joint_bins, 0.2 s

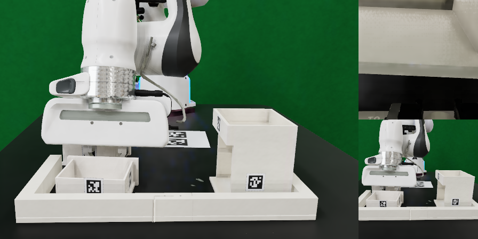R joints -17 35 4 -135 9 184 29, 518 -128 22, 24 -3 -97, 13 99 0, 19. Camera 1107 -76 242, -97 11 -23, 10 99 3

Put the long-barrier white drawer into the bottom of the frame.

127 119 129 124 127 123 126 49
